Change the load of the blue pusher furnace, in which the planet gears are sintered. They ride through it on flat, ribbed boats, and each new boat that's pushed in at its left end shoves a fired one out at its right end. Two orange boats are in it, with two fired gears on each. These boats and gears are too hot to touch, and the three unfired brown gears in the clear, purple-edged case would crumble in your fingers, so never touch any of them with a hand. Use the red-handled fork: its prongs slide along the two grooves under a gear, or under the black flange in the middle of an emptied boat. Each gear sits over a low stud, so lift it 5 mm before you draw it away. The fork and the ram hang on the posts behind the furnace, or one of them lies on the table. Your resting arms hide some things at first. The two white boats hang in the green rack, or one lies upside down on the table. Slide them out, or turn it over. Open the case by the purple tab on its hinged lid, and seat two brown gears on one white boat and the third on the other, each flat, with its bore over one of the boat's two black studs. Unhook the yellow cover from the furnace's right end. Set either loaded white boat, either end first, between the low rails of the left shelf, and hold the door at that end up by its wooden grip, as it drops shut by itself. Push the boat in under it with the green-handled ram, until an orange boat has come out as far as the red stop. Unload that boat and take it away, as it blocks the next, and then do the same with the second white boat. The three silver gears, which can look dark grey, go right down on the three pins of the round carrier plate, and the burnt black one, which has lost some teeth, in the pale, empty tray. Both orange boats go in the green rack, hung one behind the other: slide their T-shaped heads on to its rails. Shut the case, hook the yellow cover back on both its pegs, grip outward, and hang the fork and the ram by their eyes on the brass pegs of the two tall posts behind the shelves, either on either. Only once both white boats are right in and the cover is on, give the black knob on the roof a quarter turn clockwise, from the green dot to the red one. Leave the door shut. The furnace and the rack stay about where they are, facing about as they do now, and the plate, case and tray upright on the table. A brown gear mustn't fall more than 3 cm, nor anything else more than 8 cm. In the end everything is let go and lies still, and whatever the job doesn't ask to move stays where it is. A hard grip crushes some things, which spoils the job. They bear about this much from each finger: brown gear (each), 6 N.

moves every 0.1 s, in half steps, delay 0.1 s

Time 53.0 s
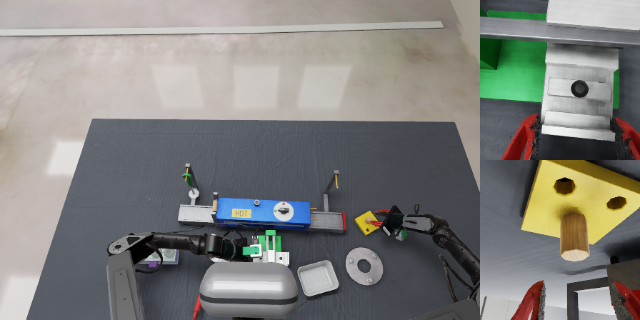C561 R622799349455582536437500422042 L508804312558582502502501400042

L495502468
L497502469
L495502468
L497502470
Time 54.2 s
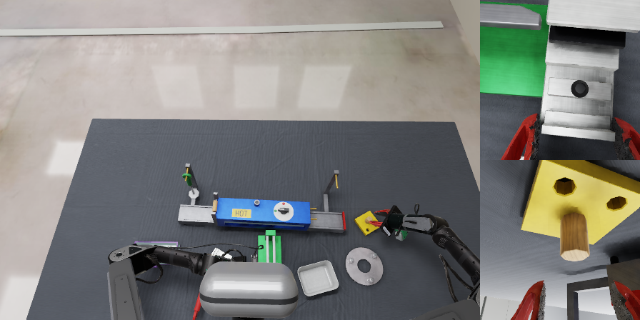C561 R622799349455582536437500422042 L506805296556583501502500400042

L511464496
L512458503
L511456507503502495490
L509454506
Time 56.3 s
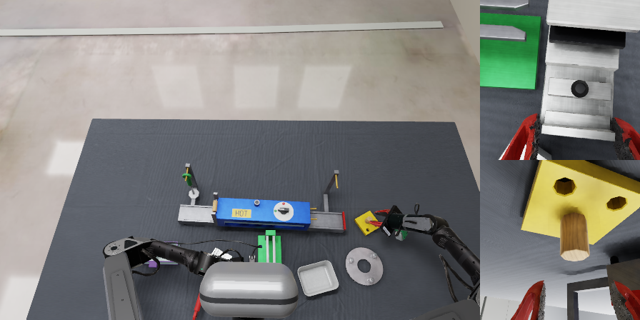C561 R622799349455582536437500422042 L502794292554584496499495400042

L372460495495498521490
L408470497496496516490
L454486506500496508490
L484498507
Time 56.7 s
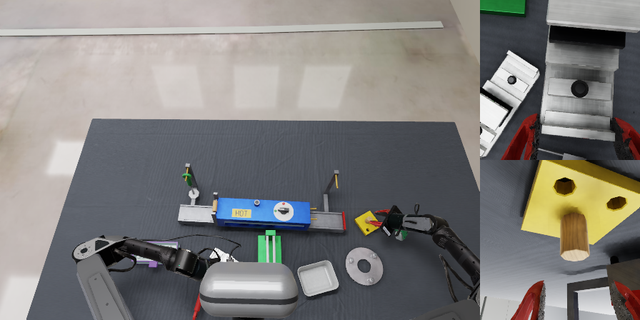C561 R622799349455582536437500422042 L481787290544590492500491400042

L493502503
L494502501
L494502501
L496502501
L496502501
L488504506
L466508523497494503490
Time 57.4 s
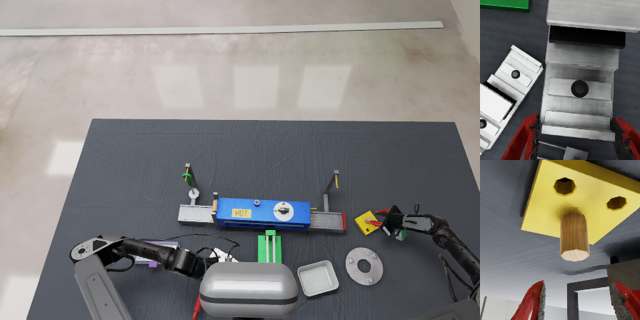C561 R622799349455582536437500422042 L481787291543590492500492400042

L433514548493484503490
L398518575493472503490
L361516593493462503490
L332506597496454499490
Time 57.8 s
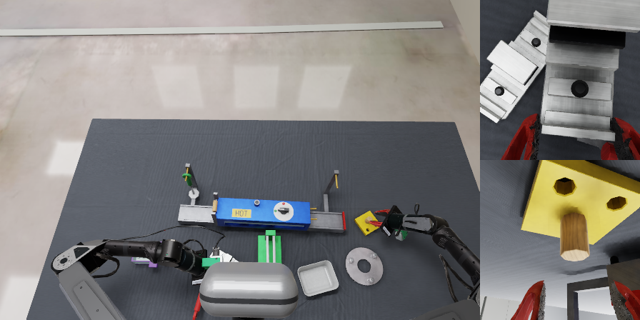C561 R622799349455582536437500422042 L465790301544589492509487401042

L307494599503446495490
L284482592510442494490
L270472578513442495490
L275462561519444496490
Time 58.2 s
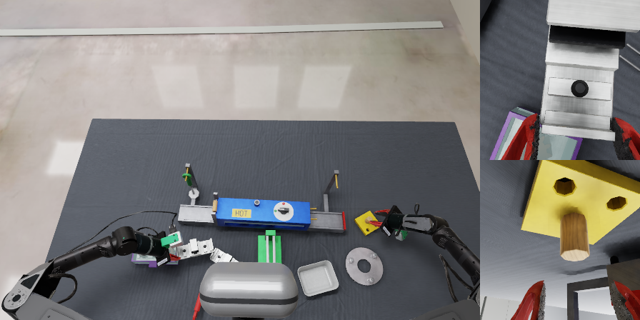C561 R622799349455582536437500422042 L434788316549587508534489407042

L296458541521448499490
L333460521518458500490
L392472506510472500490
L452486501504486499490
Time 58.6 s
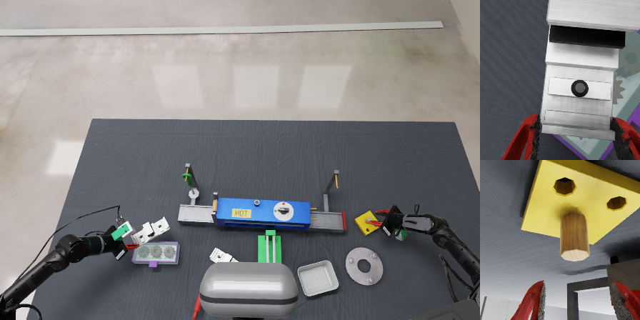C561 R622799349455582536437500422042 L397781324543584534561500421042

L487494503
L499496506
L499496504
L499496504
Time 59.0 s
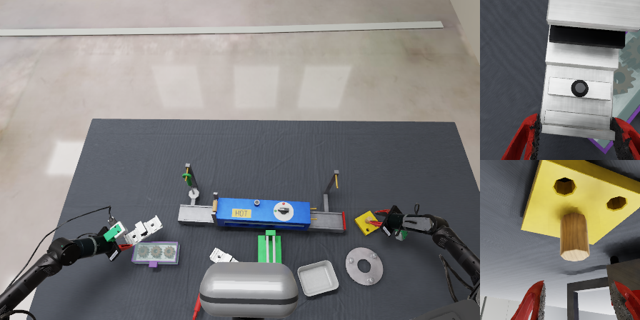C561 R622799349455582536437500422042 L396781324543584535562501422042

L499496504
hold
hold
L496502501
L487510505
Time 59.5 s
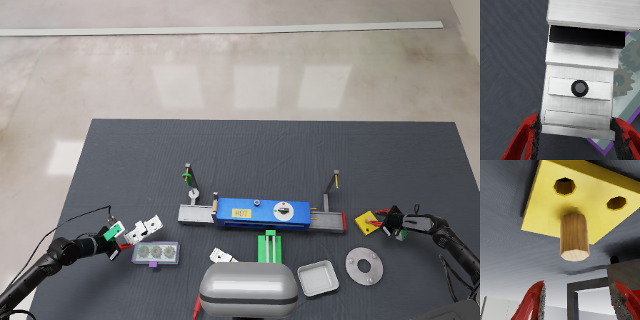C561 R622799349455582536437500422042 L396780324543583535562500422042

L472522508496502501490
L457538507491502502490
L449548507489502502490
L445554506487504501490
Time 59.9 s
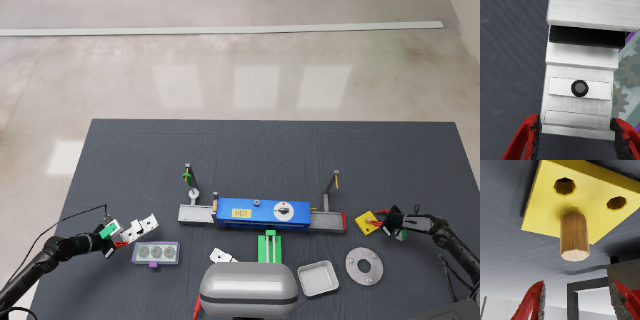C561 R622799349455582536437500422042 L388785327543584533561500421042

L439558504487504501490
L439560504490504500490
L438560502492504498490
L438560500493504496490
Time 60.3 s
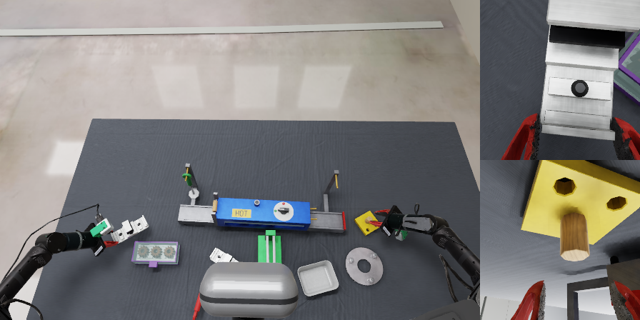C561 R622799349455582536437500422042 L377793329544585529558498419042

L441558499493504496490
L445554498497504497490
L451548497499504498490
L458542494499502498490
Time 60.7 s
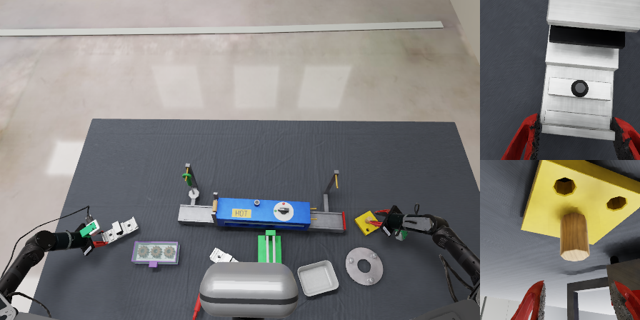C561 R622799349455582536437500422042 L363802331546584529555499417042

L464536494500502498490
L473528492500502498490
L482522490499502498490
L492516490
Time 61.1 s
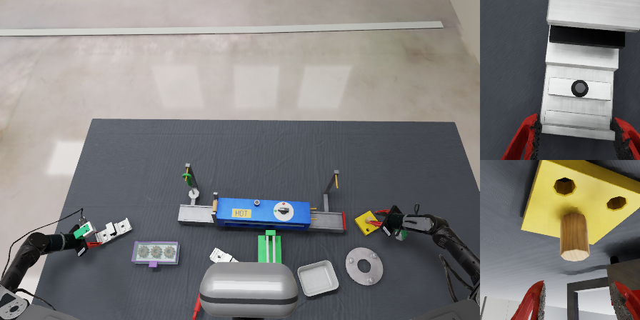C561 R622799349455582536437500422042 L355807332546583531554502416042

L500510490
L507506489
L507504489
L505504487
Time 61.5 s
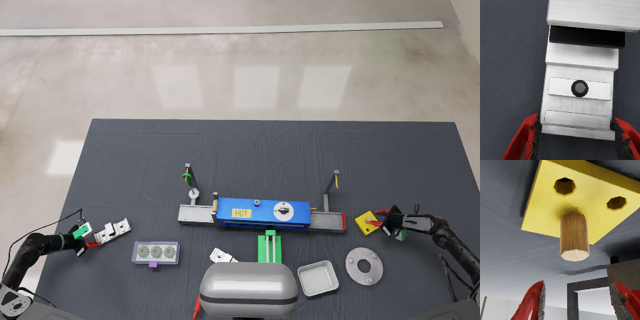C561 R622799349455582536437500422042 L355808332546583531554502416042

L505504489
L502502492
L501500496
hold
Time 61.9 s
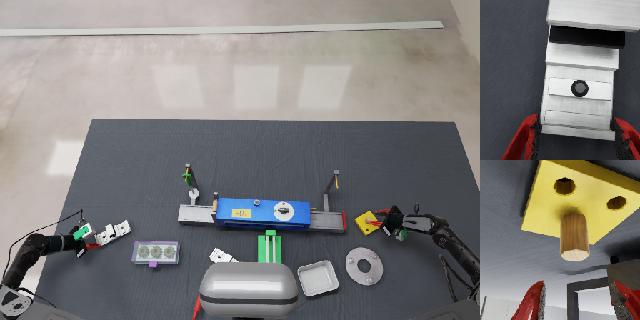C561 R622799349455582536437500422042 L355809331547583530554500416042

hold
L499510498
L498518500502500499490
L500524500
L500526500
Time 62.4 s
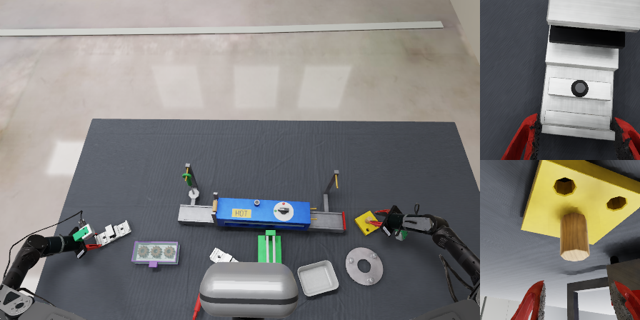C561 R622799349455582536437500422042 L355810331547583530553500415042

L502520500
L501514502
L501508502
L500510500
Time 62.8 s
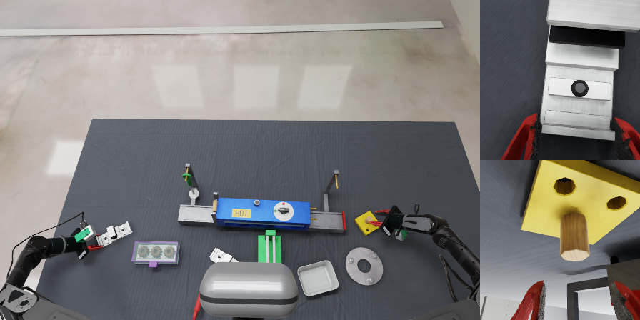C561 R622799349455582536437500422042 L355813331548582530554500416042

L500508500500500502516
L500508500500500502516
L500508500500500502513
L500508500
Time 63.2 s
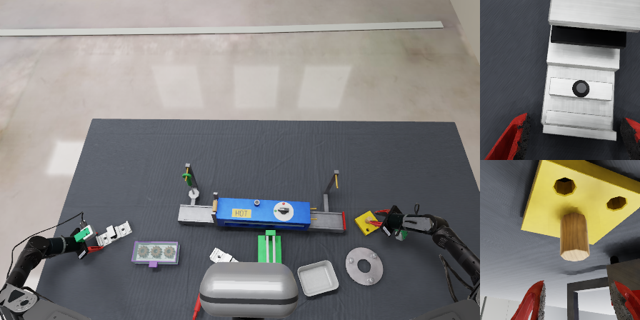C561 R622799349455582536437500422042 L355813331548582531554500416056

L500508498
L500508498
L499506498
L497492495
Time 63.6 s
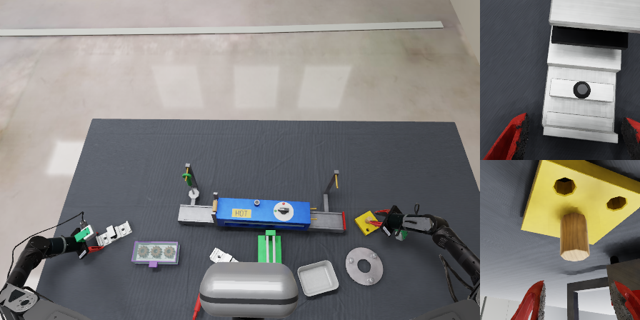C561 R622799349455582536437500422042 L355813331548582531554500416056

L493480494
L491476496
L488470497
L491466496
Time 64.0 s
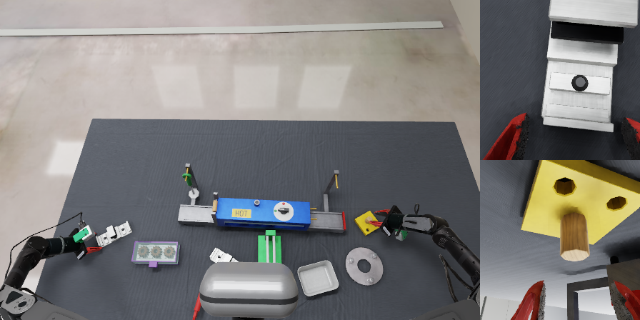C561 R622799349455582536437500422042 L354812330547583531554500416056

L492474498
L492474500
L496470499
L496464501
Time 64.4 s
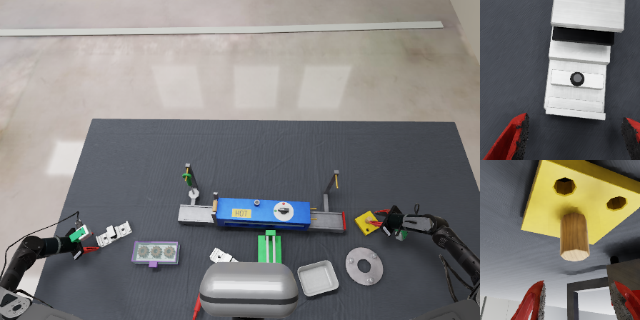C561 R622799349455582536437500422042 L353807330547583530554500416056

L492464500
L494474501
L498486500
L500492500
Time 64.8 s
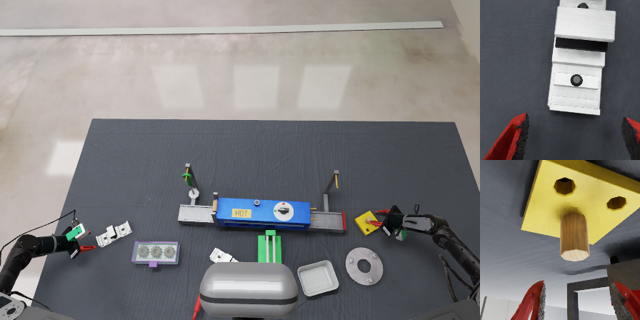C561 R622799349455582536437500422042 L352803330547583531554501416056

L498494501
L498494501
L500494502
hold
hold
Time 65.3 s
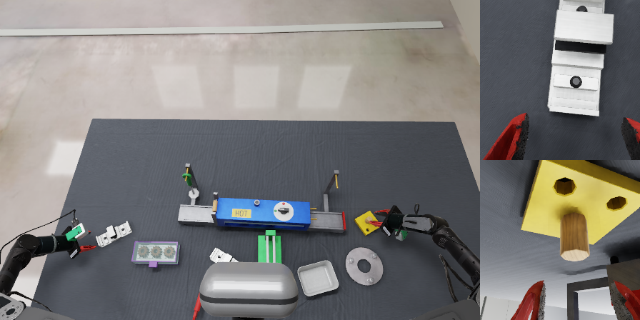C561 R622799349455582536437500422042 L352802330547583531554501416056

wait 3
L499502498
L497506497500496502500
L493512494499490504500
L490516491501486506500
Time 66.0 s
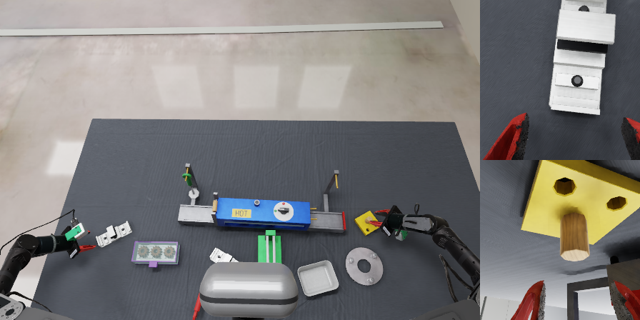C561 R622799349455582536437500422042 L352802330545583533557501418056

L490522483500484508500
L487522478502480509500
L485520476504476509500
L486518472504474507500
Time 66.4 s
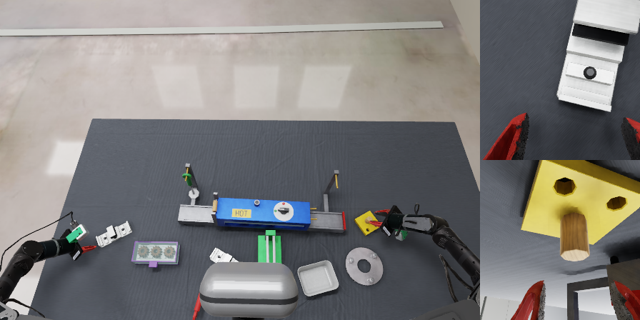C561 R622799349455582536437500422042 L350805329537584540567506426056

L491512469506474508500
L493506468509472506500
L499496467512472503500
L502488466514470501500
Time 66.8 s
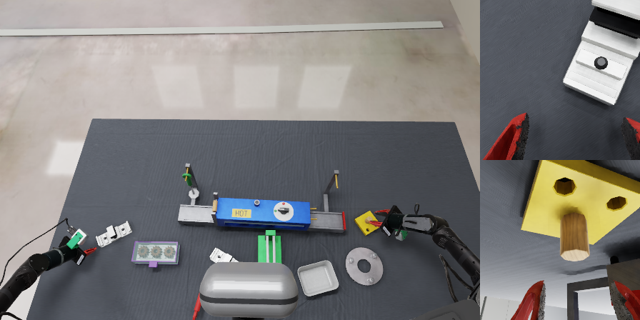C561 R622799349455582536437500422042 L349806327524582552580514442056

L508478465517470498500
L514468464517472496500
L521460464518472492500
L524452467521474490500
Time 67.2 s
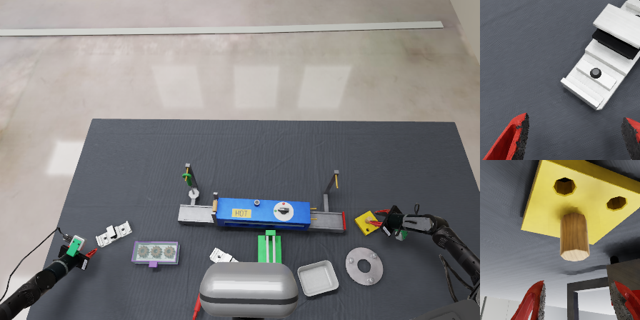C561 R622799349455582536437500422042 L352800323514572568591518462056

L528448467521476488500
L528444467521478488500
L530444470520478484500
L529444472518482486500
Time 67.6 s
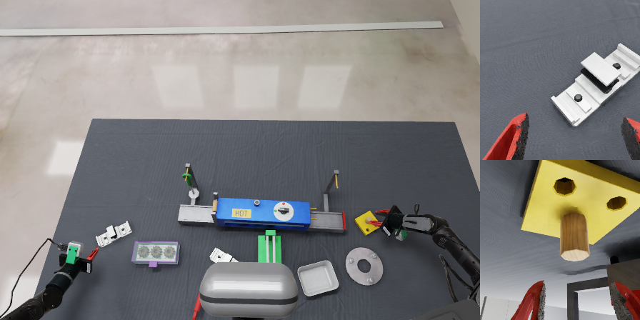C561 R622799349455582536437500422042 L358788319507558581598513482056

L529448474515486487500
L524452477515488487500
L519462482512490491500
L514474485508492494500
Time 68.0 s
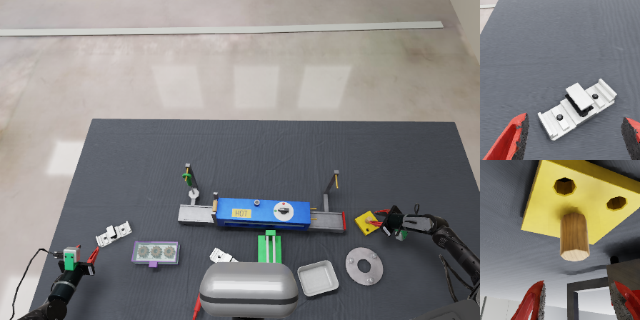C561 R622799349455582536437500422042 L364776316504546589600504494056

L509486488503494495500
L502496492
L499500496
hold
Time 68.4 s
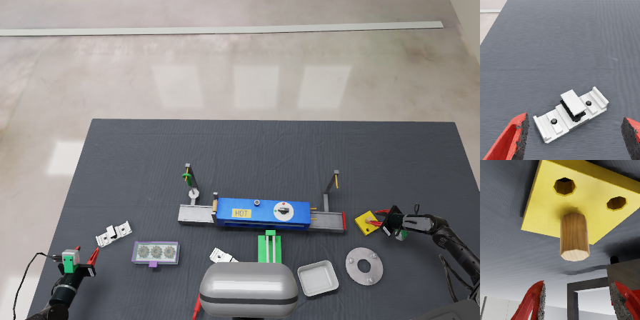C561 R622799349455582536437500422042 L365773315503544590600502496056

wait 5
L510508500
L536522502502506500500
L573544503504510499500
L608566496505512497500
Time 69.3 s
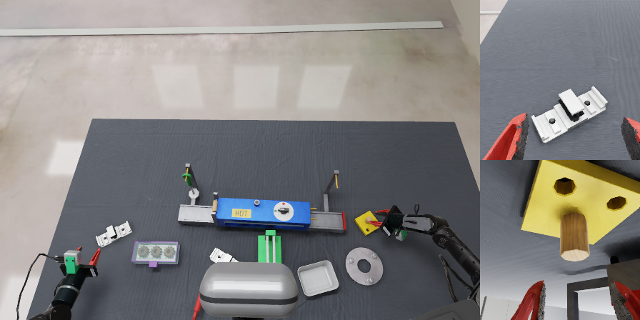C561 R622799349455582536437500422042 L368775315502542591600504496056

L633580484504512493500
L643584467502508492500
L645582451500504490500
L635574439496498489500
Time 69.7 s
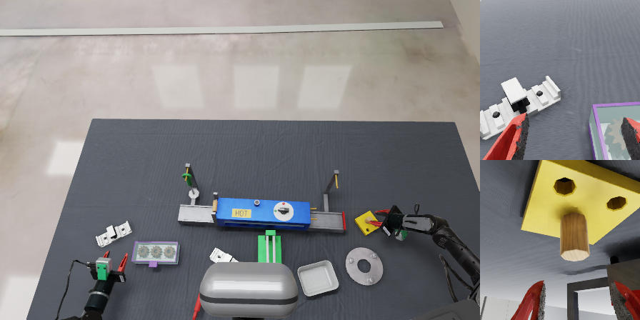C561 R622799349455582536437500422042 L393788311506537593600505491056

L618564433492494490500
L597552434490492491500
L572538445489492493500
L547526464493494494500
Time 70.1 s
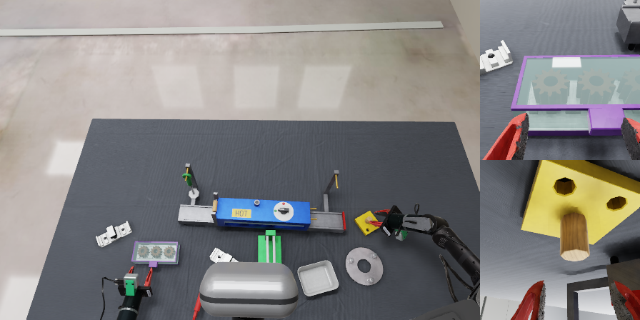C561 R622799349455582536437500422042 L409797301503540592600503496056

L524512483
L510506494
hold
hold
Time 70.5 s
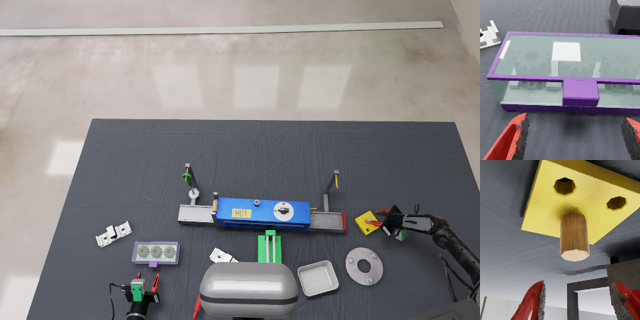C561 R622799349455582536437500422042 L413799297502542591600500498056

hold
L504504511500500500495
L505510522500500502495
L508510528501500502495
L509508531502500500495
L510508529
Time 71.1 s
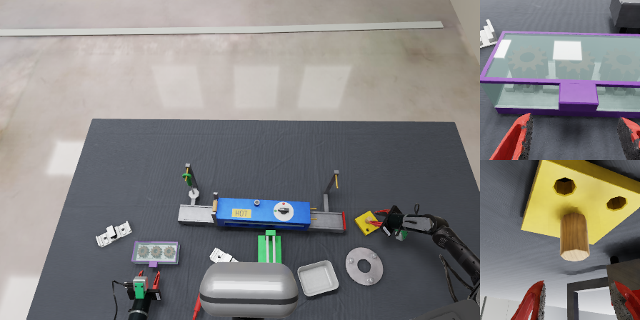C561 R622799349455582536437500422042 L414801300501543590600501499049

L508508528
L506508528
L504508528
L503504521
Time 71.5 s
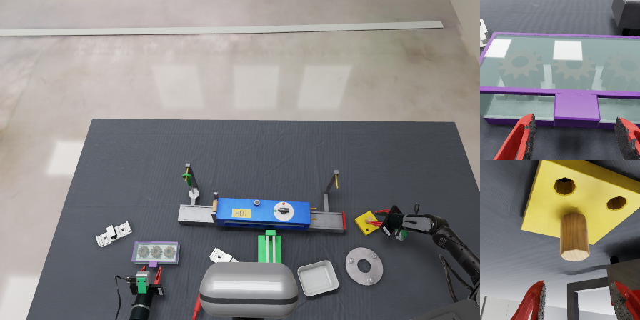C561 R622799349455582536437500422042 L415803304501543590600501499048

L503502515
L504502511
L502502511
L502500509500502500495
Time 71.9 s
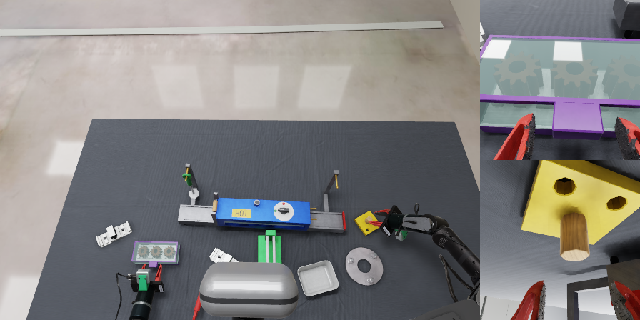C561 R622799349455582536437500422042 L415804306501543590600501499048

L503500507502502500495
L501500504502500500495
L501500504500500500495
L503500503500502498495
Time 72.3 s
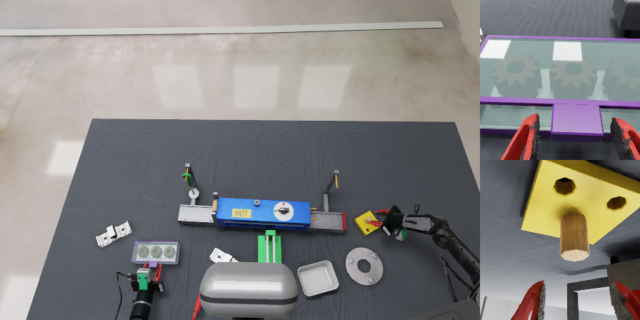C561 R622799349455582536437500422042 L415804306501543590600501498041

L501498504502500500495
L500500502500500500495
L500500502500500500495
L500498502500500500495
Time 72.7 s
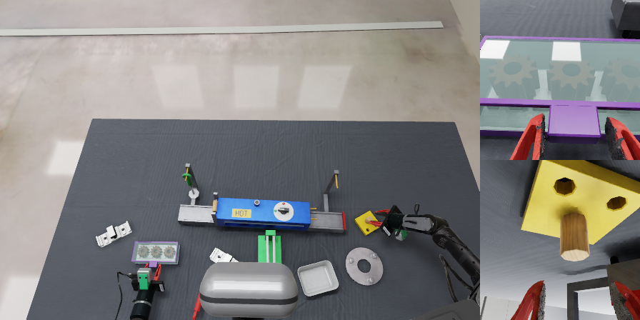C561 R622799349455582536437500422042 L415804307501543591600501498034

L500498502500500500495
L500498500500500500495
L502500500500500500495
L500500500500500500495
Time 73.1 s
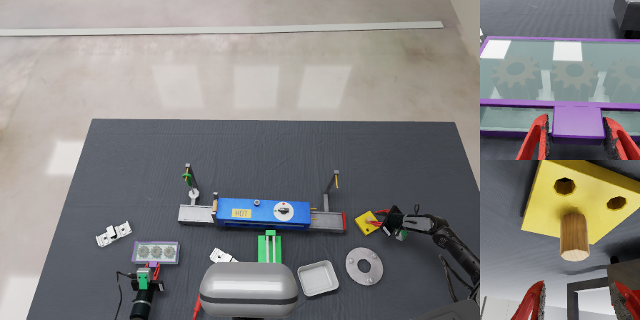C561 R622799349455582536437500422042 L415804307501543590600501498030

L500500500500500500495
L501490504494500501508
L500478510488500499500
L499476512490500500500
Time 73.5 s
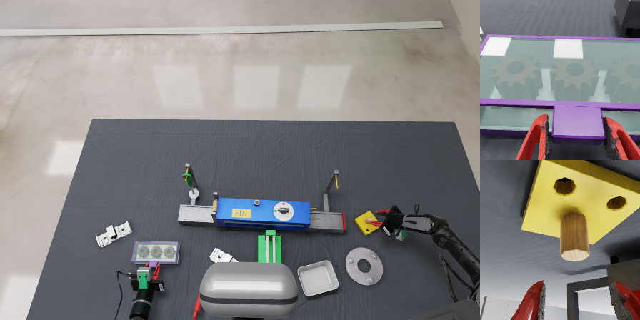C561 R622799349455582536437500422042 L415804307500546589600501499030

L499474514496502501500
L500474516496502501500
L500472516496500501500
L500472518496500501500
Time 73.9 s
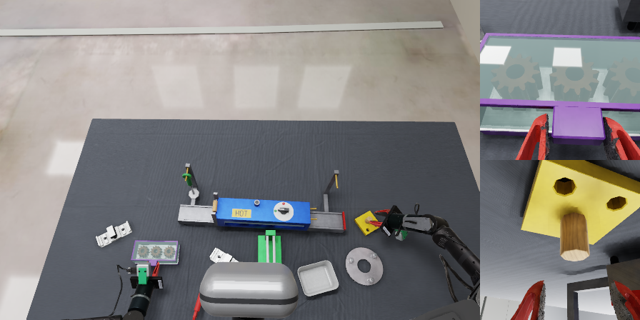C561 R622799349455582536437500422042 L415802308501555584600501498030

L501472521498500500500
L501472523498500500500
L499472522496502501500
L500472525498502501500
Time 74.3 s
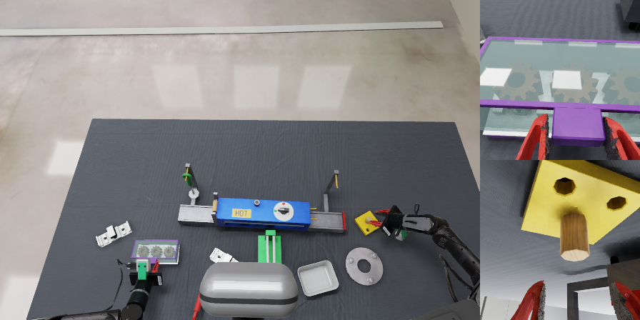C561 R622799349455582536437500422042 L415800309500560580600501499030

L500472527498500501500
L498476524498500500500
L500474527498500500500
L498476524496500501500
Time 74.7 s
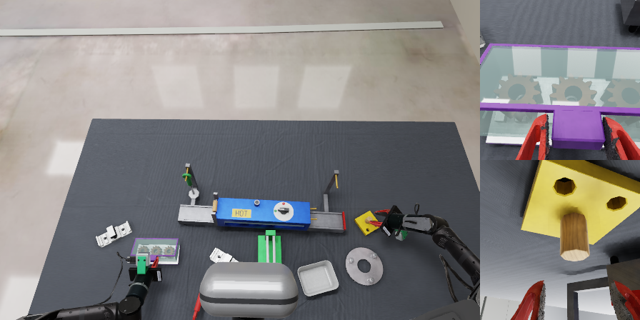C561 R622799349455582536437500422042 L415797311501565576600501498030

L498478526498500501500
L500478529498500501500
L500480527496500501500
L504478528496500499500
